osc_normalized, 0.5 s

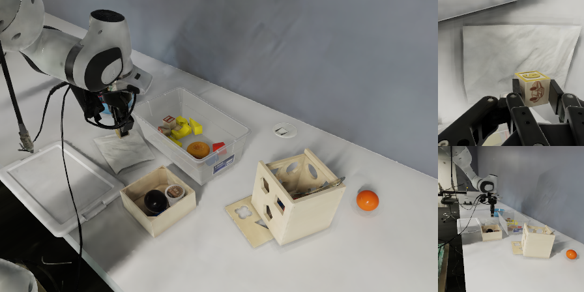R 476 310 94, 3 21 -98, 24 95 21, 35. Camera 89 -397 661, 58 50 -64, 65 -76 -1

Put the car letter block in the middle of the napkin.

[-0.002, -0.001, -0.153, -0.006, 0.004, -0.004, 1.00]
